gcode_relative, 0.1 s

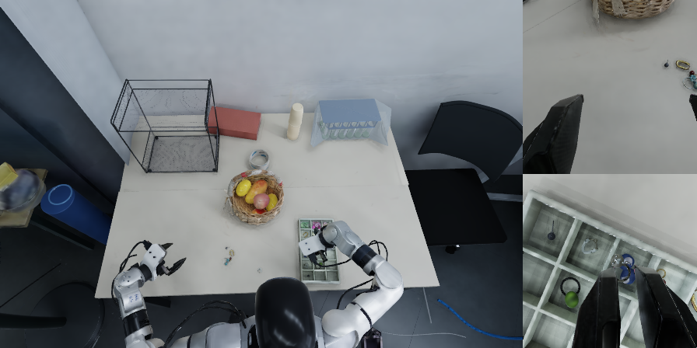R 247 -136 64, -16 37 -91, 94 34 -2, 10. L 249 304 144, 61 -61 -50, -70 -71 1, 63. Camera 23 56 1056, 48 -3 -88, -4 -100 1

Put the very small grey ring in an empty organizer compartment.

T1 G91 G1 X1.6 Y-14.1 Z-2.2 A-0.6 B-0.2 C-0.1 S0.0
T2 G91 G1 X0.0 Y0.0 Z0.0 A0.0 B0.0 C0.0 S63.9
